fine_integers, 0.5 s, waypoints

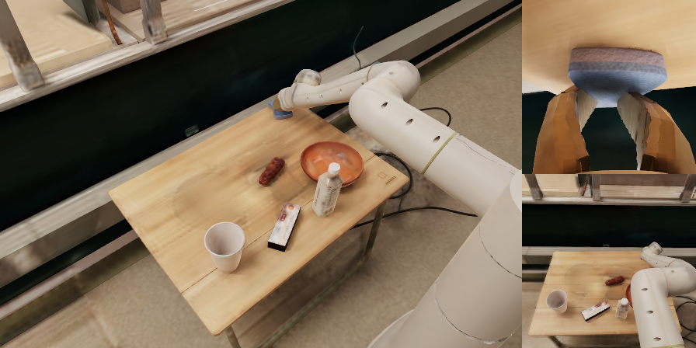R 914 -330 20, 66 -20 -72, 30 95 0, 69. Camera 20 542 952, 52 -45 -73, -65 -76 0
91389,-33046,1999,3587,23592,-1427,6877

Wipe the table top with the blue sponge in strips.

90830,-39906,3345,4429,23521,-1837,2962
